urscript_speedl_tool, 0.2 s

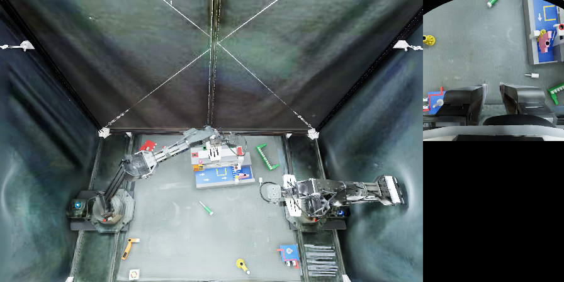R 297 966 204, -29 96 1, -1 -1 100, 16. L 44 1067 449, 15 99 1, -11 0 99, 37. Camera 1219, 3 90 43, 100 -3 0

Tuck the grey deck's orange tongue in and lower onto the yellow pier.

speedl(in_tool([0.000, 0.000, 0.000, 0.00, 0.00, 0.00]), a=5) # right
rq_move(187) # right
speedl(in_tool([0.007, -0.003, 0.010, 0.02, -0.13, 0.00]), a=5) # left
rq_move(255) # left
